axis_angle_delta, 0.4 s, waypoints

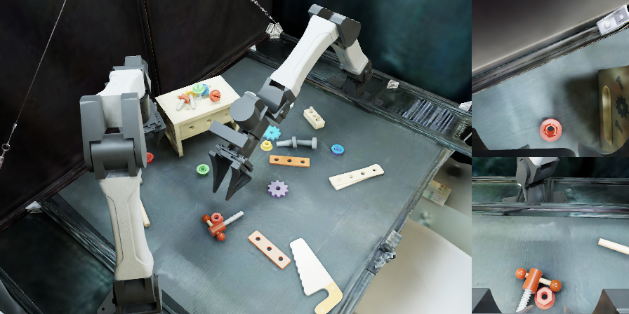R 49 151 69, -1 87 -50, 100 1 0, 35. L 311 151 63, 31 -13 -94, -38 -92 1, 58. Camera -329 597 833, 41 -54 -74, -79 -61 0

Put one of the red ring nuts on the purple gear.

right position: -0.2 -0.3 -1.3; rotation: -0.94 0.13 0.33 1.6; gripper: 3.6
left position: -0.2 0.4 -0.6; rotation: 0.76 0.58 0.28 1.4; gripper: 5.8
